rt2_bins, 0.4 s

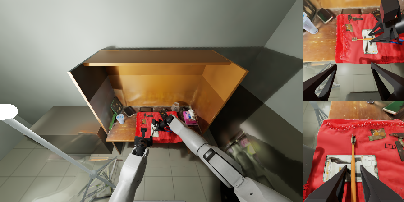R 662 28 41, 9 64 -76, 99 -2 10, 35. L 526 121 117, 70 -1 -71, -2 -100 0, 89. Base. Camera 155 60 862, 74 0 -67, 0 -100 0

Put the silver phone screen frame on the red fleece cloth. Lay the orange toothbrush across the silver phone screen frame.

0 125 129 155 129 128 128 41 128 128 128 128 128 128 1 128 128 128
